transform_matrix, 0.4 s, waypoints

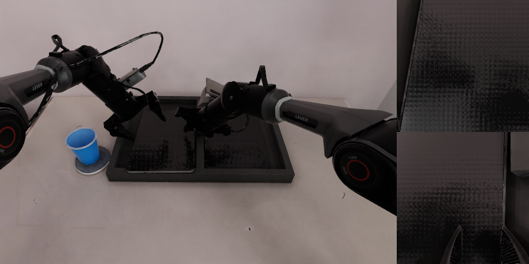R 484 25 51, 41 44 -80, 2 -88 -48, 29. L 484 143 63, 15 -43 -89, 30 -84 45, 94. Camera 10 11 512, 71 0 -70, 0 -100 1
right matrix: 0.911 0.022 0.411 0.484 -0.179 -0.878 0.444 0.025 0.371 -0.478 -0.796 0.051; gripper: 0.029
left matrix: 0.942 0.299 0.154 0.484 0.336 -0.840 -0.427 0.143 0.002 0.454 -0.891 0.063; gripper: 0.094

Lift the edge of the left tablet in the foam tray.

right matrix: 0.914 0.012 0.406 0.486 -0.187 -0.875 0.446 0.011 0.361 -0.483 -0.798 0.060
left matrix: 0.935 0.293 0.200 0.490 0.349 -0.865 -0.362 0.151 0.067 0.408 -0.911 0.071; gripper: 0.093
